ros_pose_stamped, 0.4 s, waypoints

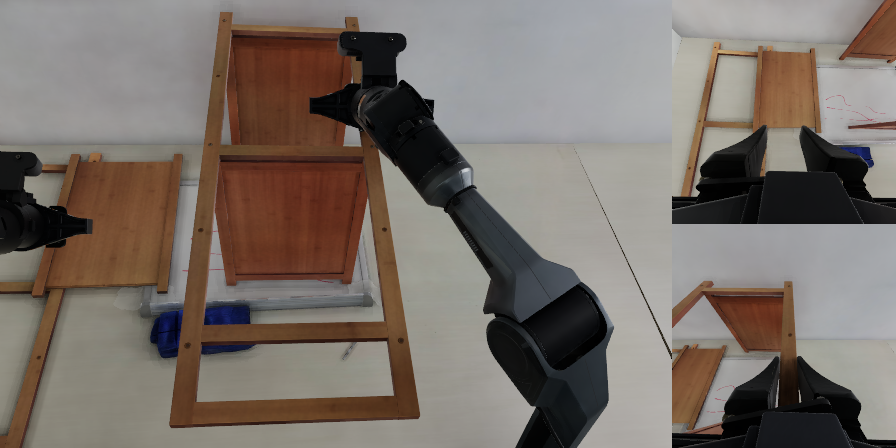R 478 -117 350, 81 0 -59, 0 -100 0, 21. L 353 333 214, 56 0 -83, -1 -100 0, 42. Camera -122 1 860, 59 -10 -80, -6 -99 8
right_pose: {position: {x: 0.4775, y: -0.1172, z: 0.3501}, orientation: {x: -0.892, y: -0.001, z: -0.452, w: 0.001}}
right_gripper: {position: 0.0209}
left_pose: {position: {x: 0.3531, y: 0.3330, z: 0.2138}, orientation: {x: -0.956, y: 0.007, z: -0.294, w: 0.001}}
left_gripper: {position: 0.0421}

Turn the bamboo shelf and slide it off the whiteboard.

right_pose: {position: {x: 0.4769, y: -0.1172, z: 0.3662}, orientation: {x: -0.892, y: 0.000, z: -0.452, w: 0.003}}
right_gripper: {position: 0.0000}
left_pose: {position: {x: 0.3531, y: 0.3331, z: 0.2141}, orientation: {x: -0.956, y: 0.007, z: -0.294, w: 0.000}}
left_gripper: {position: 0.0423}
